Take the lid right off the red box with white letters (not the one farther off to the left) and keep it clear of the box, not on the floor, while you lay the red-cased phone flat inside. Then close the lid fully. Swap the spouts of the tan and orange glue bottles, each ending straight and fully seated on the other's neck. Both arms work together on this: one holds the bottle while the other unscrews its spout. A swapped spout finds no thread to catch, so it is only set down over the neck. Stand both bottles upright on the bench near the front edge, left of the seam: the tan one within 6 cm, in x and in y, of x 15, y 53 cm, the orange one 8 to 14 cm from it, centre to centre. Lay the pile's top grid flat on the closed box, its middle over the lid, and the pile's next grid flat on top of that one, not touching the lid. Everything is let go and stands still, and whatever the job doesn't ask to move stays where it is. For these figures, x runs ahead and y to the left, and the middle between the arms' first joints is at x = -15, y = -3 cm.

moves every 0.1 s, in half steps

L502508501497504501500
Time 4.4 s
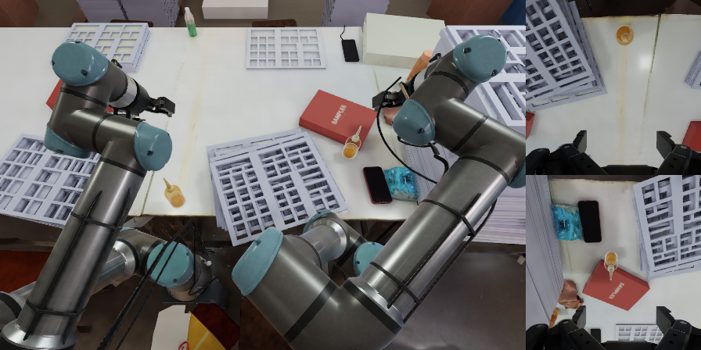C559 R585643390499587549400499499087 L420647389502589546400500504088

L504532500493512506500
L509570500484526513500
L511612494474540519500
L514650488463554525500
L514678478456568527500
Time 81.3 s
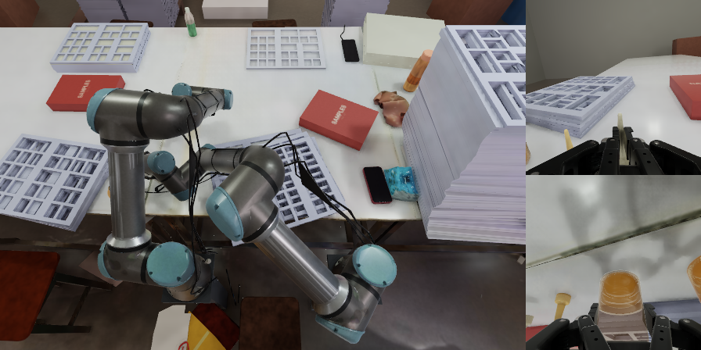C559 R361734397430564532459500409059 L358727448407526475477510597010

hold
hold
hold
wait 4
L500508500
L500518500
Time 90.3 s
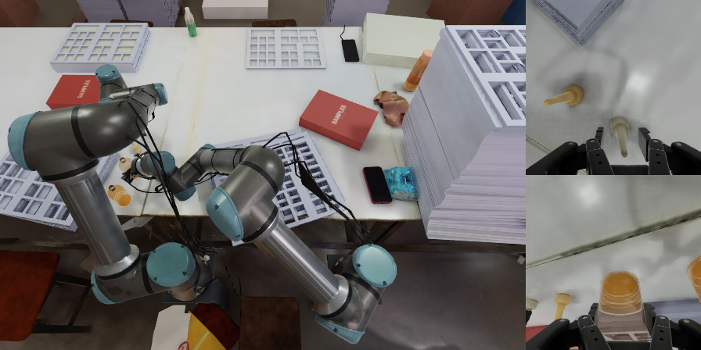C559 R361734397430564532459500409059 L360740448500600500450500587048

L491516492
L495510496
L498506499
hold
hold
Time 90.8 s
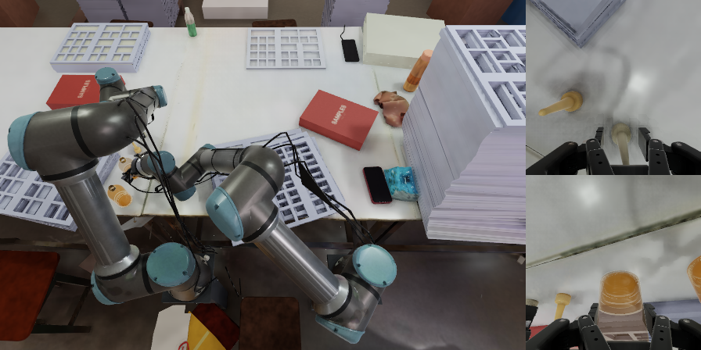C559 R361734397430564532459500409059 L359742448500600500451500587048

hold
hold
L502496501
L501496503
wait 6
L500506500
L502514501
L502514501
L502516501
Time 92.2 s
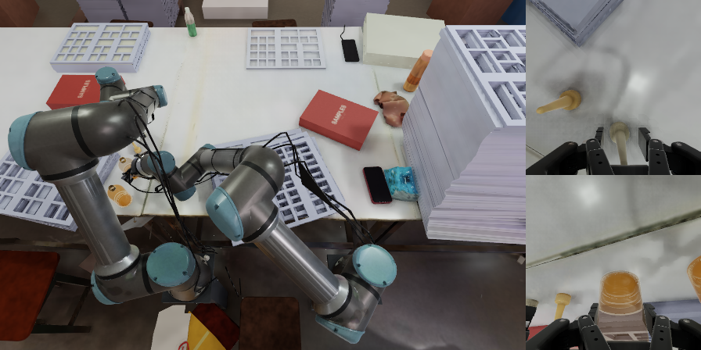C559 R361734397430564532459500409059 L359742448500600501451499587048

L501516498
L501512498
L501510498498500499460
L502508496498500499460
L502508496498500499460
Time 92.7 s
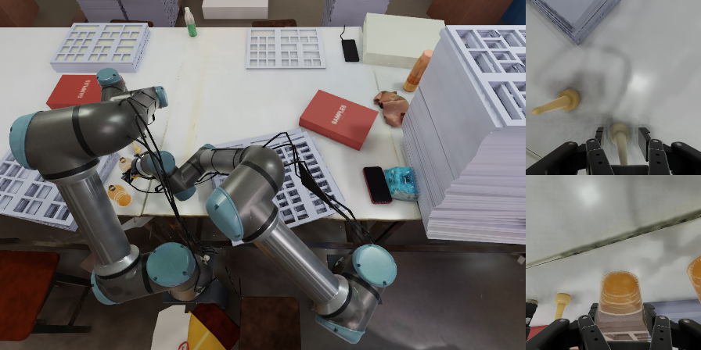C559 R361734397430564532459500409059 L360743448500600500451500587042

L501506498
L501504498500500500463
L501502498500500500473
L500488500500500500474
L500476500500500500474
L500464500
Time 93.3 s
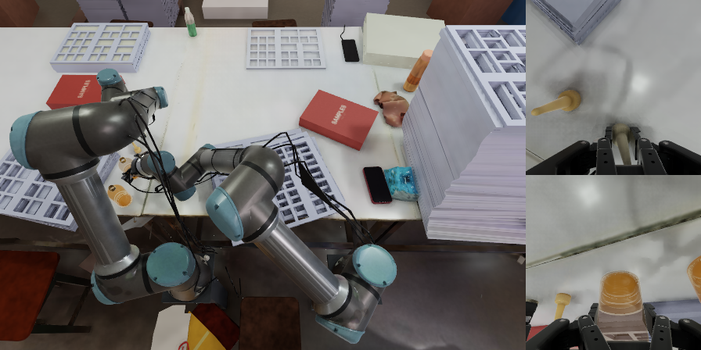C559 R361734397430564532459500409059 L360744448500600499451501587026

L500454500
L498444504
L498444504
L498442504
L498442504
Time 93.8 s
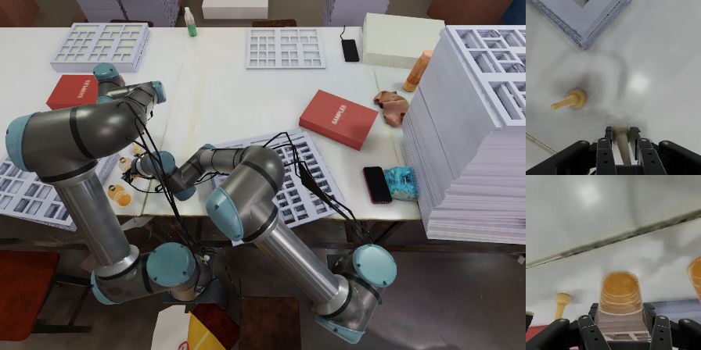C559 R361734397430564532459500409059 L360737447500600499451501587026

L498442504
L498442504
L498442504
L498440504
L498440504
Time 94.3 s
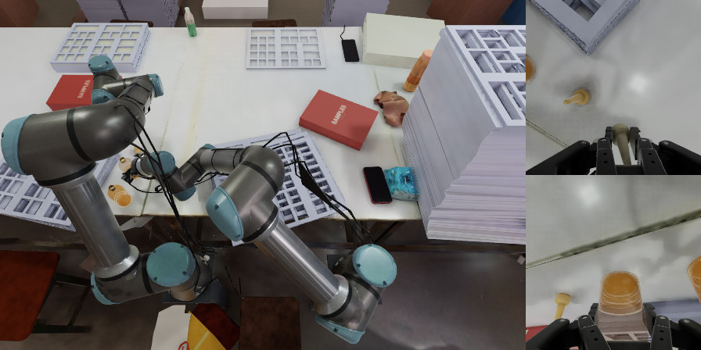C559 R361734397430564532459500409059 L360731448500600499451501587026

L498440504
L498442504
L499442502
L499454502
L499464502
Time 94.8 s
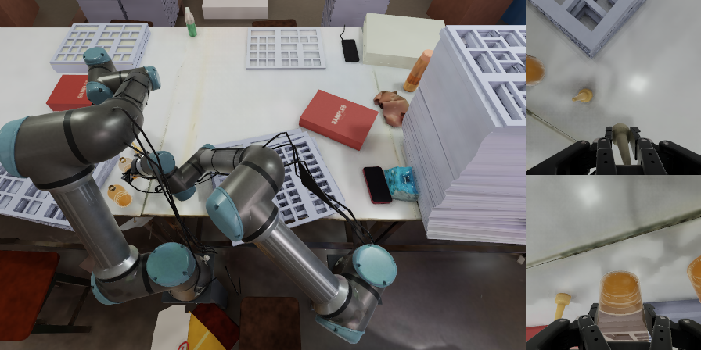C559 R361734397430564532459500409059 L360723448500600499451501587026

L499476502
L498484504
L498488504
L498490504
L498490504
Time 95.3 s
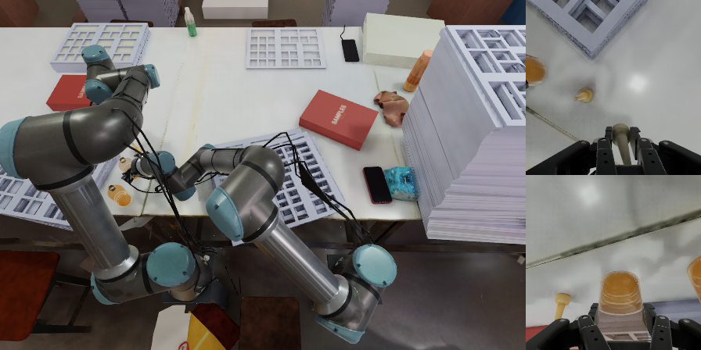C559 R361734397430564532459500409059 L360721448500600499451501587026

L499492502
L499496502
hold
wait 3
L498500490500496500490
L494490465500486500490
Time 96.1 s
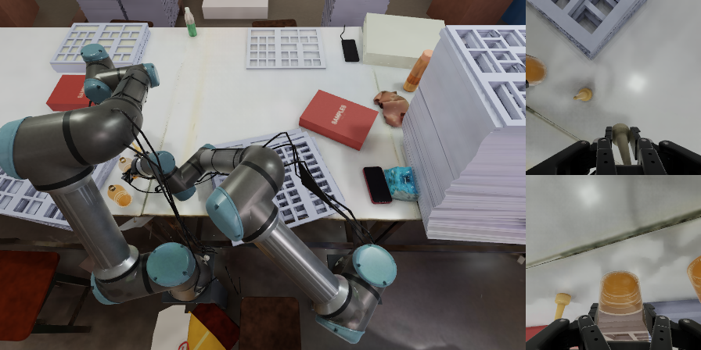C559 R361734397430564532459500409059 L360720448500600500450500587026

L490478428500468500490
L485466383500448500490
L483456338500428500490
L484452299500412500490
L490456271500400500490
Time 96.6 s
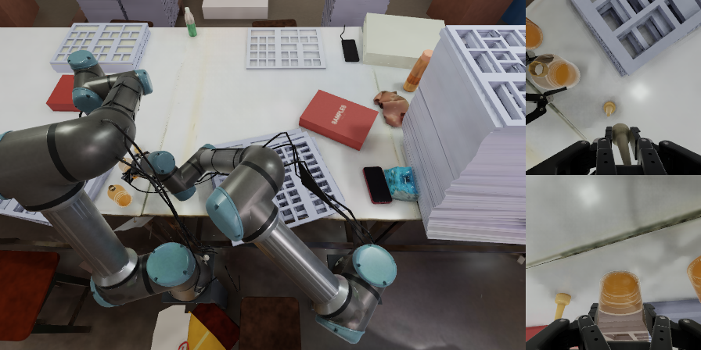C559 R361734397430564532459500409059 L358715433500600500432500573026

L497464255500394500490
L506476250500392500490
L513488257500396500490
L518500277500404500490
L518506312500418500490
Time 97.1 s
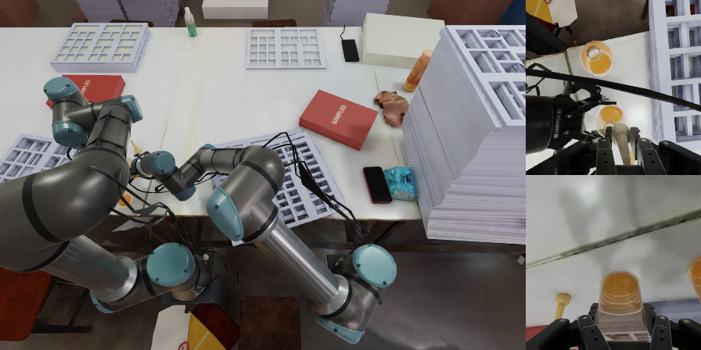C559 R361734397430564532459500409059 L358710394500600500403500523026

L515510359500438500490
L512508407500460500490
L509508445498476499490
L504506471498488499490
L502504486
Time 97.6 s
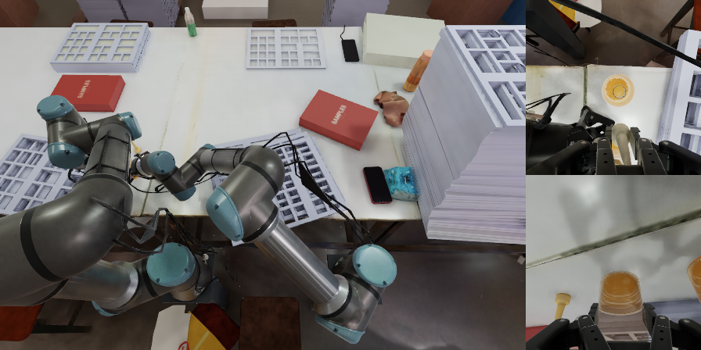C559 R361734397430564532459500409059 L360711381500600500400500502026

L501504492
L501502494
L500502496
hold
hold
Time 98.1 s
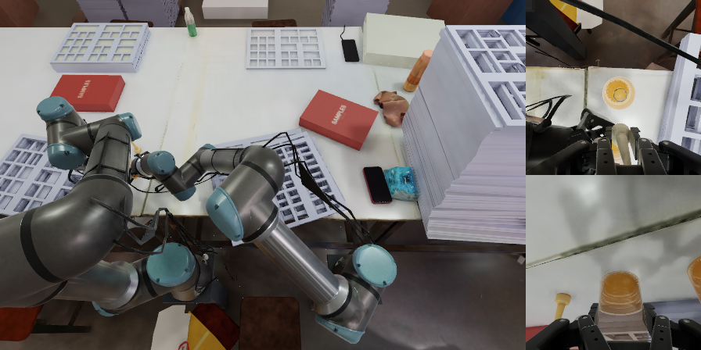C559 R361734397430564532459500409059 L360712380500600499400500501026

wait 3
L500502474
L498510423
L499514397
L500512410
L500508435
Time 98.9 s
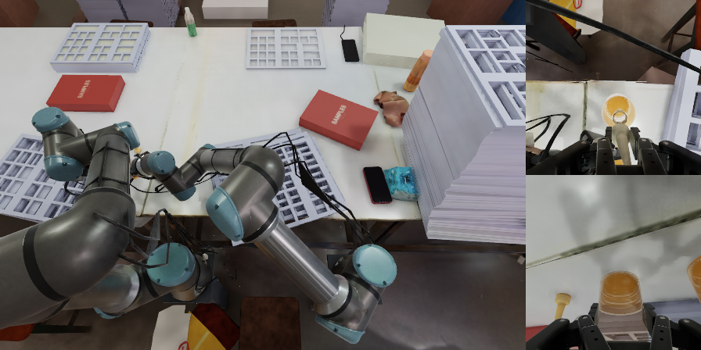C559 R361734397430564532459500409059 L360713370500600499400500501026

L501504463
L501502483
L500502491
L499500497
hold
